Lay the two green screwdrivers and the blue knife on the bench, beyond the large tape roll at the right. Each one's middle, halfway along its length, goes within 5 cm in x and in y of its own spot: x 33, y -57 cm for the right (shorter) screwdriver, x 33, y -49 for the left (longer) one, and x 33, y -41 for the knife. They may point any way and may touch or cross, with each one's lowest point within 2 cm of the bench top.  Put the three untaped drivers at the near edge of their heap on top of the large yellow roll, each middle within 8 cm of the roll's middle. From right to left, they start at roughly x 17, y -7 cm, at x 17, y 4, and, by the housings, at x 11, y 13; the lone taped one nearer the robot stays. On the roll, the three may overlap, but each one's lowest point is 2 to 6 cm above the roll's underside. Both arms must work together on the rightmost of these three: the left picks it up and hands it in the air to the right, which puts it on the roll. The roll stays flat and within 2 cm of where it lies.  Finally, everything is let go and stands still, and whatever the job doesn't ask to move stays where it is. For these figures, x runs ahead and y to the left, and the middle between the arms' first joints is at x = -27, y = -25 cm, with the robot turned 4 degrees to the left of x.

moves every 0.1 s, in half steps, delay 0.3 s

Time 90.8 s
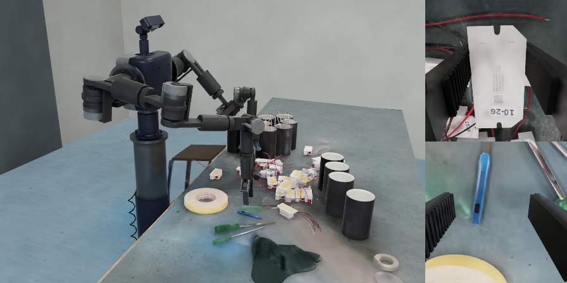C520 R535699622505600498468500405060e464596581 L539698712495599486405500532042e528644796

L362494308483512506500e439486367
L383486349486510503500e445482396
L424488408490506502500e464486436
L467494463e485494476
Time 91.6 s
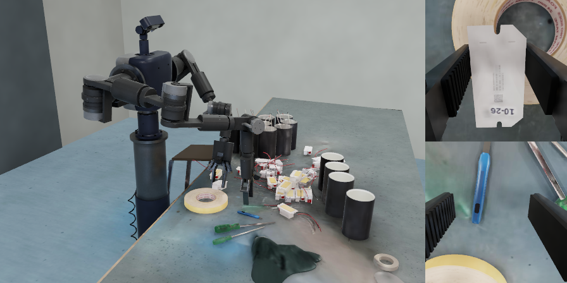C520 R535699622505600498468500405060e464596581 L504699657487594469409501541042e513643761

L501508497
L501514496
L498516494
L496516495e473518491
L496516495e471522489
L488516491
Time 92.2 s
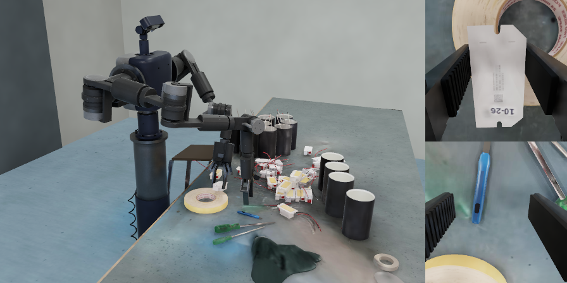C520 R535699622505600498468500405060e464596581 L504701657487594469409501541042e512644761

L494510496500500500514
L497504499500500500513
L500500500500500500511
hold
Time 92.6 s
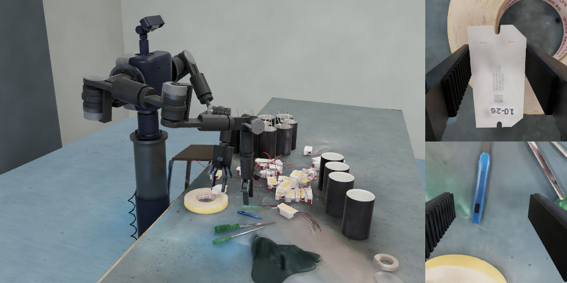C520 R535699622505600498468500405060e464596581 L503704656487594469409501541043e509646760

hold
hold
hold
L505474507
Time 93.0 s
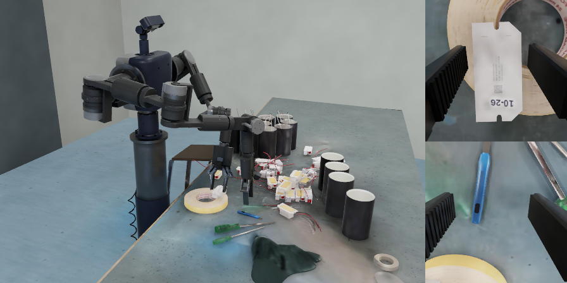C520 R535699622505600498468500405060e464596581 L503704656487594469409501541052e509646760

L507448514500496500500
L524438530500482500500
L535442545500472500500
L539446550497468499500
L540448551497468499500
L536452553500468500500
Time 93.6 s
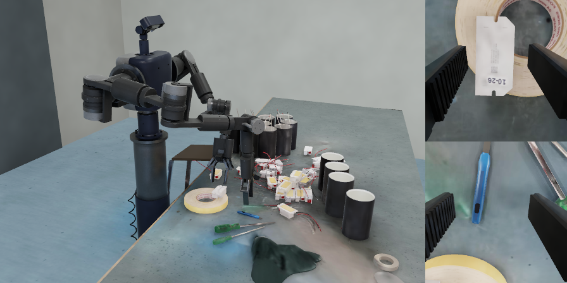C520 R535699622505600498468500405060e464596581 L506694662490594469405500530052e512646763

L538450552500466500500
L537450550500468500500
L537450550500470500500
L529458538497476499505
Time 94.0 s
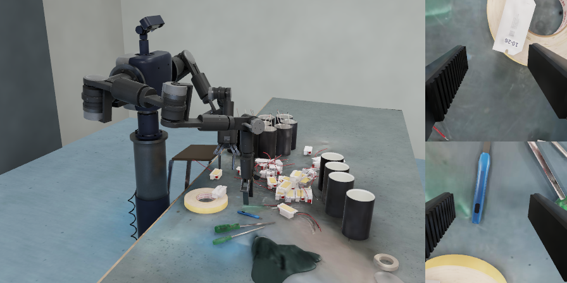C520 R535699622505600498468500405060e464596581 L515682673499594467400500504052e515647768

L524468530497480499505e521488518
L512486515500490500500e519488512
L508496505
hold
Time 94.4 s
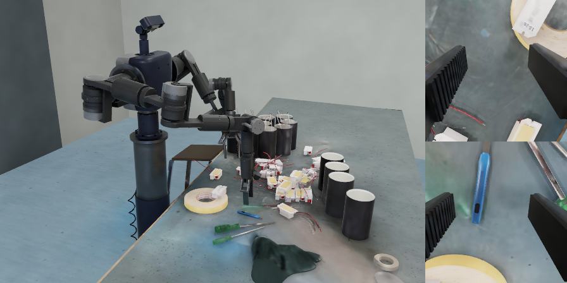C520 R535699622505600498468500405060e464596581 L521674682505594466401499484055e516647771

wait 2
L501504502503500501500e502498499
L505518507508498504500e506492500
L511536513515494505500e513484502
L517550524521490510500e522476503
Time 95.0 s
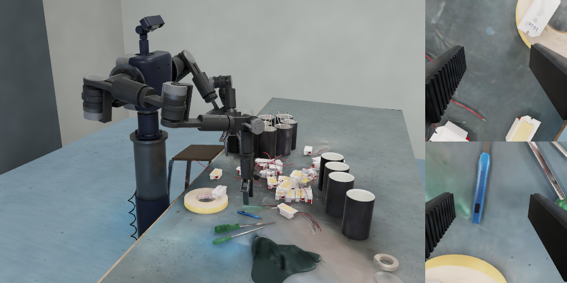C520 R535699622505600498468500405060e464596581 L521674682505594467401500484055e519645772

L525560534528486511500e527468503
L532566546531480514500e529462502
L538568557533474516500e531458504
L546564568536468517500e534452505
